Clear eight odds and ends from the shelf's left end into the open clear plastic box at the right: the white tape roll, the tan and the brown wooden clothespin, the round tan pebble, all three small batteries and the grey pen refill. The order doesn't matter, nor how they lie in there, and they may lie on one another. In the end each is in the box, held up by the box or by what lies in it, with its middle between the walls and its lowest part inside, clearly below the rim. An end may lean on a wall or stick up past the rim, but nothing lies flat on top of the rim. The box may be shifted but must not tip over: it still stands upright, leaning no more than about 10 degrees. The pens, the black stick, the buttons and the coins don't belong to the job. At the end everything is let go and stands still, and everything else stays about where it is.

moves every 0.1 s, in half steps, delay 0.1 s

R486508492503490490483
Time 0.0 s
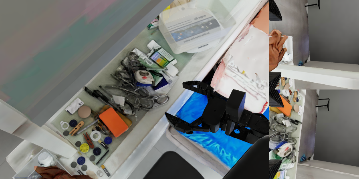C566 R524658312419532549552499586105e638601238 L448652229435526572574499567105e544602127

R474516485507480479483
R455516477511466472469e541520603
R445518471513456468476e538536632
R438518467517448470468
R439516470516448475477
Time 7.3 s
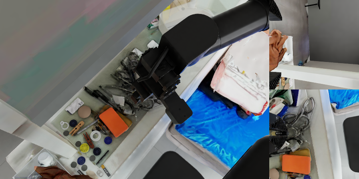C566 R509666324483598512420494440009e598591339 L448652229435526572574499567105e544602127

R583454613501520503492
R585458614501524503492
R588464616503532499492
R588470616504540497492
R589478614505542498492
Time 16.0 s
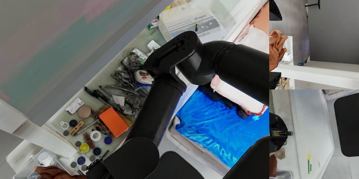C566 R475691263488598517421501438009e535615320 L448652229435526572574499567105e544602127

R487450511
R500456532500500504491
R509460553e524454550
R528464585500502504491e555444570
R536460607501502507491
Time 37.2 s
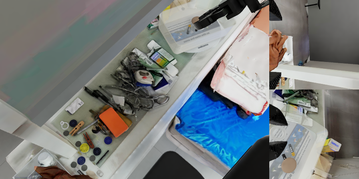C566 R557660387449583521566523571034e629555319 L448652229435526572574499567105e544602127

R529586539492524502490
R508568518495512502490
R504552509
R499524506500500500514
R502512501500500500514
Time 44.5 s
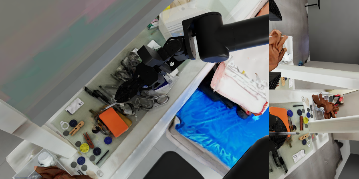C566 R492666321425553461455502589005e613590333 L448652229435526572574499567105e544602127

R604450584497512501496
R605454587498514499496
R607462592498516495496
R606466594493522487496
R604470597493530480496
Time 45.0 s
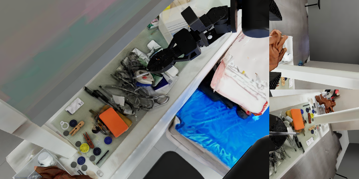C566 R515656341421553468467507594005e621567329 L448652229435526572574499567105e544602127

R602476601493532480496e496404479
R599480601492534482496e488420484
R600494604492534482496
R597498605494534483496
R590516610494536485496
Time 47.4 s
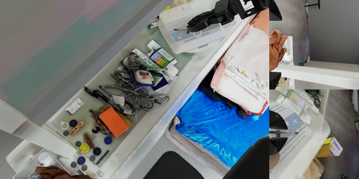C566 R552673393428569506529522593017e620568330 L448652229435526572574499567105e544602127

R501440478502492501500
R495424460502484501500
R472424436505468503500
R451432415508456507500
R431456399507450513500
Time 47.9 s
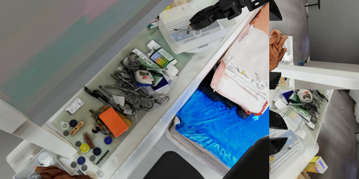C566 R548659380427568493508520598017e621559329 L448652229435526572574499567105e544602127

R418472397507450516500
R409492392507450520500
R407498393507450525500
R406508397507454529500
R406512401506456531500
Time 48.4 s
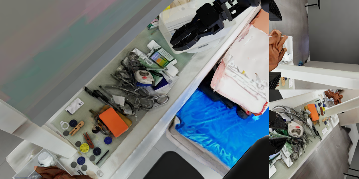C566 R526657353426556463462509592017e620566330 L448652229435526572574499567105e544602127

R418514417513466526505
R426510436522474522505
R437510441538476510505
R438512442551480503500
R440508443556478502500
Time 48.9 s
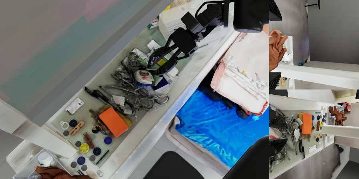C566 R509663335430559460440480577022e618581332 L448652229435526572574499567105e544602127

R443510443556476499500
R440510443553474495500
R438510438551472494500
R436510439550472496500
R437512437550470493500
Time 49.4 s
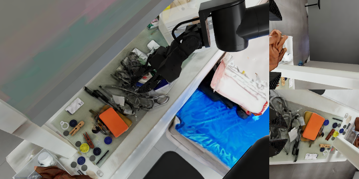C566 R496670323442579481423453543022e613590332 L448652229435526572574499567105e544602127

R438514435547468490500e437634485
R437512433544468488500e418630482
R438516435542468487500
R437518437541466484500
R438522442541464480500
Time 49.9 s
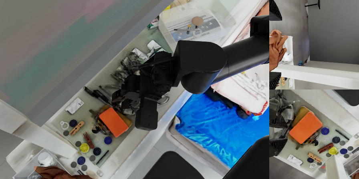C566 R482674310456590504410456498022e592616330 L448652229435526572574499567105e544602127

R438522442542464478500
R438520447543464476500
R438520447541462475500
R435520452539462471500
R436518455538464469500
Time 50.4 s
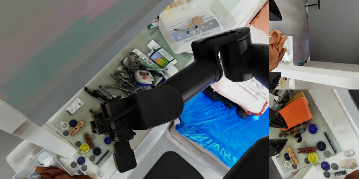C566 R468680296473593526411486457022e561624324 L448652229435526572574499567105e544602127

R438512463527478481500
R447512468514490492500
R474510485505498496500
R492502498e487490499
R500500504e496490507
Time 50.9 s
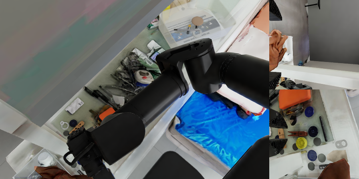C566 R458683289479592534415500447022e542623317 L448652229435526572574499567105e544602127

R499500506
hold
hold
hold
hold
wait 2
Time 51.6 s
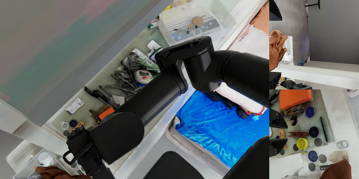C566 R458683290478591535415500447022e541623318 L448652229435526572574499567105e544602127

hold
R498512503
R496522507
R496530507
R498536503
R500532500e496494503
R501526498e495492504
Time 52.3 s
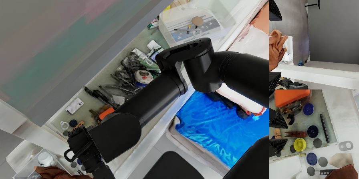C566 R457690291479592534415500447022e541623317 L448652229435526572574499567105e544602127

R499512502
R500508500
R499504497499498502494
R499500497500498500494
R501500498500500500495
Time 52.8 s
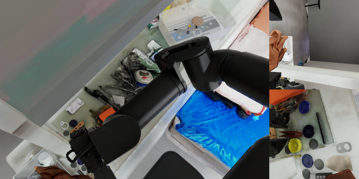C566 R457692292478591535415500447018e541622318 L448652229435526572574499567105e544602127

hold
hold
hold
hold
R499500497500500500483
R499500497500500500483
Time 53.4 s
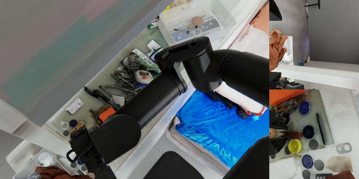C566 R457692291478591535415500447012e541622318 L448652229435526572574499567105e544602127

R501500498500500500489
R500500500500500500489
R500500500500500500489
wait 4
R502484501
R503466502
R502454505
R501450507
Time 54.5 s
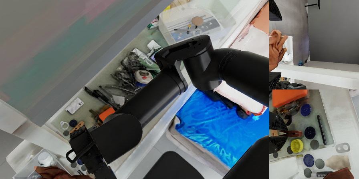C566 R458687291479591534415500447012e543620320 L448652229435526572574499567105e544602127

R521458521500498504490
R539464533499498506490e542470551
R569470557497498505490e579462567
R584466570498496508490
R597462584498498508490
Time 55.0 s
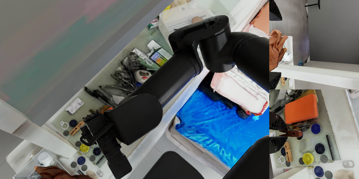C566 R470678302474591532416495445012e557613331 L448652229435526572574499567105e544602127

R599456585495498509490
R597450589495498509490
R595448592497498510490
R592444593497498510490
R593442596497498510490
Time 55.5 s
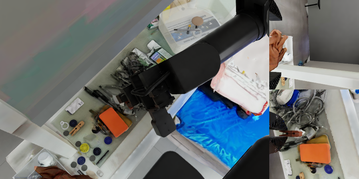C566 R494667323466590526419486444012e593595339 L448652229435526572574499567105e544602127

R591442599500502509490
R594446603502506505490
R594452603504518500490
R593456607508530498490
R591464604508532498490
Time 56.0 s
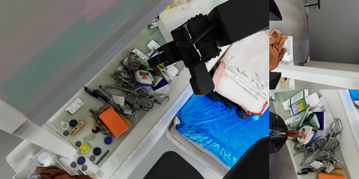C566 R518655347466589531414483452012e620574331 L448652229435526572574499567105e544602127

R593468607509534496490
R592478609509534496490e531444465
R591488611510534499490e521446471
R588514609511532497490
R581534605510532499490
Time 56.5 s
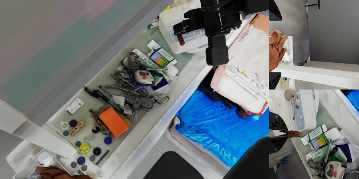C566 R540651375478586547403488478012e628565323 L448652229435526572574499567105e544602127

R558562588509530500490
R541582574509528500490
R517592544504516500490
R507586529501510498490
R500566516
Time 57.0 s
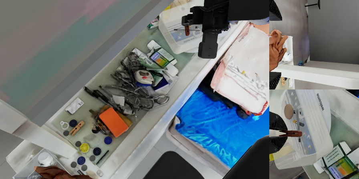C566 R548668392488582556401488496012e625570327 L448652229435526572574499567105e544602127

R496548511
R499524506500500500514
R499510502500500500514
R500502500500500500512
R502502501500500500505
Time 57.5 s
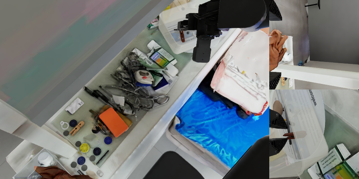C566 R547674393488582556401488497024e622575330 L448652229435526572574499567105e544602127

hold
hold
hold
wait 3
R504484493
R511468485
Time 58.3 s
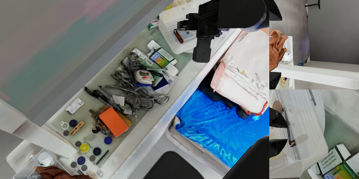C566 R548674393488582556401488497024e623573328 L448652229435526572574499567105e544602127

R512448470491502509500
R509434459481504517500
R499428453470506529500
R486432447461508538500
R476444445456508537500
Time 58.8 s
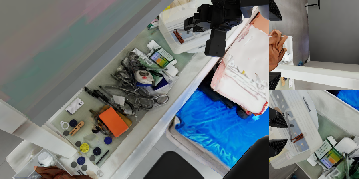C566 R549661380474590536405470506024e630563322 L448652229435526572574499567105e544602127

R470456444454510536500
R460470441453510535500e498488499
R455482441452510533500e490498510
R454496440449508529500
R447502438447508530500
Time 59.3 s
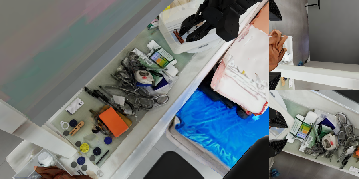C566 R538654363447585499420450533024e630562320 L448652229435526572574499567105e544602127

R446508440446506527500
R446512440444506526500
R446516440444504526500
R448518441443504523500
R445522442443502521500
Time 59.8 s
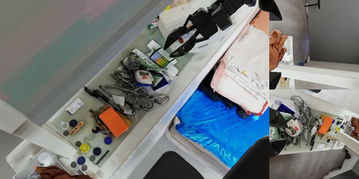C566 R521655347426556462436458564024e621576329 L448652229435526572574499567105e544602127

R444522441443500521500
R437528437456498512500
R430534433469496501500
R412534423483494493500
R399538414493492487500
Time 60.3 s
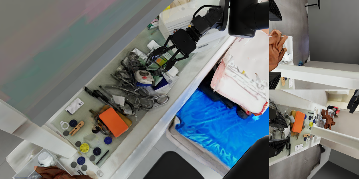C566 R506664332425540448436476573024e610591335 L448652229435526572574499567105e544602127

R390530411496490486500
R386528413496490486500e443560507
R383530418496492486500e430570502
R380528419493494487500
R380528424494492485500
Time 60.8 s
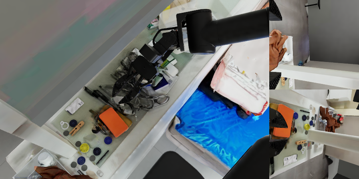C566 R475675310436550441429491569024e591605336 L448652229435526572574499567105e544602127

R376524430496490486500
R383522443498492487500
R389520452498494487500
R413514467499496493500e411534475
R431508475e434528474
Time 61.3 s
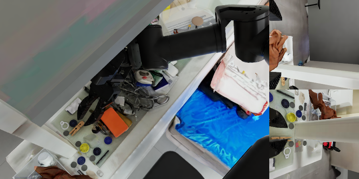C566 R451681297445555437424499565024e570614334 L448652229435526572574499567105e544602127

R464502491
R489500496
R498498503
R499496502
R499496502
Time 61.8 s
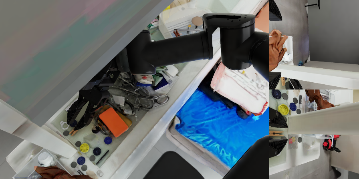C566 R447682296445555437424499566024e562618331 L448652229435526572574499567105e544602127

R497496501
R499496502
R499496502
R497496501
R497496501
R499496502
R499496502
R497496501
R493506496
R490518490
R488526484
R491534483
R493530492
R497526496
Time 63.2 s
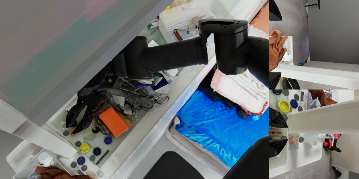C566 R445688294445555437424499565024e560620329 L448652229435526572574499567105e544602127

R498516499
R500508496
R500500496498500499492
R499498497498500499492
R499498497500500500477
